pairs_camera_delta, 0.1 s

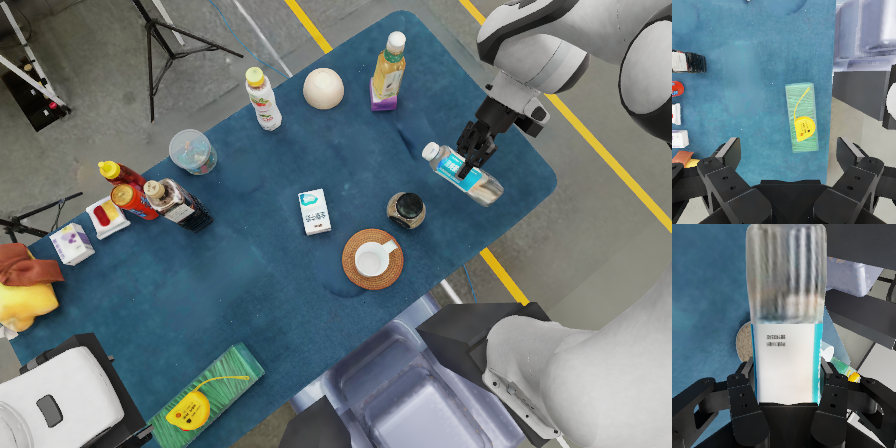R 274 -127 855, -43 75 50, -1 55 -83, 50. L -243 199 439, 0 20 98, 59 79 -16, 85. Camera 985, 0 -21 -98

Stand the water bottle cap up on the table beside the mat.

R: position x=+6 y=+19 z=-17 rotation rx=+0.8 ry=-12.9 rz=-4.0 grip=-40
